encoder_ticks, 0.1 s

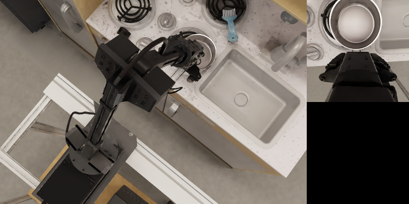R joints -6 25 32 2 31 -3, 282 -32 58, 2 1 -100, -10 -100 -1, 51. Camera 66 -104 842, 13 10 -99, 61 -79 0
1977,2336,2415,2068,2398,2017,51

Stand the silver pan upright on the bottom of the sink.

1983,2371,2417,2074,2364,2018,51
